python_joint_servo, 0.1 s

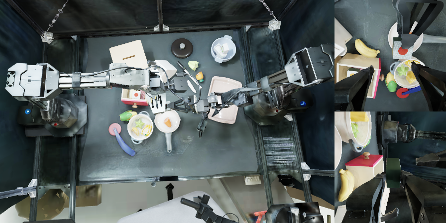R joints 4 -1 55 6 -43 -95, -23 -24 163, -3 98 -21, -4 21 98, 21. L joints -1 13 -10 1 78 -8, -2 18 206, 2 -17 -98, -99 -11 0, 60. Camera -235 -3 981, 23 -1 -97, -6 -100 -1
right.servo_j([0.075, -0.010, 0.956, 0.098, -0.756, -1.659])
right.gripper.move(0.021)
left.servo_j([-0.012, 0.226, -0.180, 0.015, 1.359, -0.136])
left.gripper.move(0.060)

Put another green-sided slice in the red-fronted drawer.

right.servo_j([0.077, 0.006, 0.960, 0.117, -0.788, -1.663])
right.gripper.move(0.000)
left.servo_j([-0.039, 0.270, -0.222, 0.011, 1.336, -0.062])
